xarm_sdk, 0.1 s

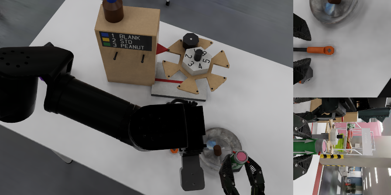R 398 -132 154, 86 51 -1, 51 -86 0, 32. L 418 28 63, 22 13 -97, -51 86 0, 39. Camera 158 -4 826, 39 19 -90, 43 -90 0
right.set_servo_cartesian([398.2, -132.2, 154.2, 160.8, -89.2, 49.5])
right.set_gripper_position(293)
left.set_servo_cartesian([417.7, 27.7, 63.3, 179.9, 14.7, -149.7])
left.set_gripper_position(357)

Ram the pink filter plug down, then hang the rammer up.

right.set_servo_cartesian([398.2, -132.2, 154.1, 160.3, -89.2, 50.0])
right.set_gripper_position(178)
left.set_servo_cartesian([422.4, 31.6, 45.7, 180.1, 15.1, -150.0])
left.set_gripper_position(356)
